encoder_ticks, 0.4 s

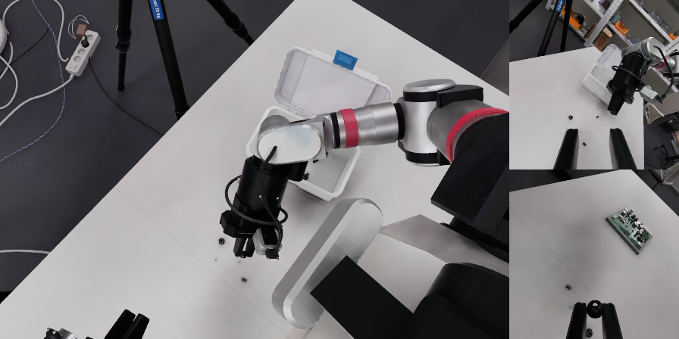R joints -31 -39 38 -96 91 -66 -24, 218 -27 167, -27 75 -61, 70 58 41, 14. L joints -9 74 -30 -102 -18 -44 -7, 276 184 272, 26 -92 -30, -69 -40 61, 28. Camera 151 19 940, 19 -24 -95, -78 -62 0
1692,1600,2478,954,3085,1300,1774,14,1942,2888,1707,885,1846,1549,1965,28

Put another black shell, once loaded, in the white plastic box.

1790,1580,2323,949,2970,1286,2028,0,1942,2888,1707,885,1846,1549,1965,28
